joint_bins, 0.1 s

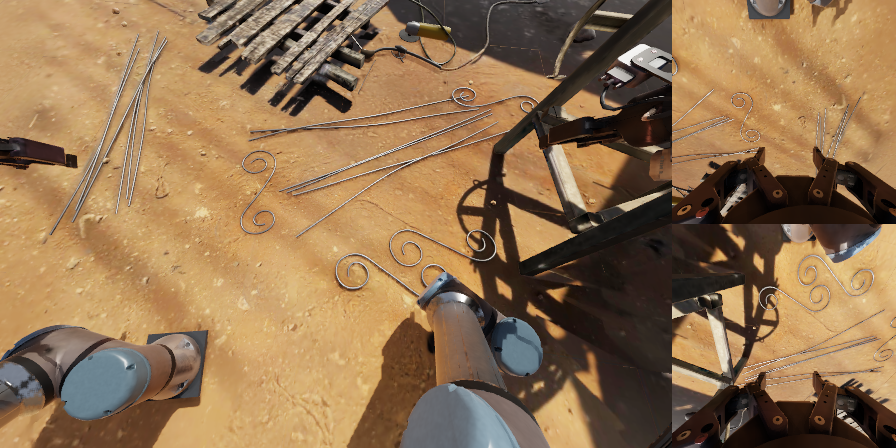R joints 44 -126 107 -91 -71 -40, 370 -481 441, 46 0 -89, 2 100 1, 74. L joints 71 -125 113 -102 -82 -15, 379 473 423, 43 1 -90, 2 100 2, 77. Camera 81 -12 788, 38 -6 -92, -7 -100 3

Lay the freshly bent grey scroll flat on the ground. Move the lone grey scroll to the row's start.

134 123 137 127 124 124 97 124 135 131 123 127 129 102
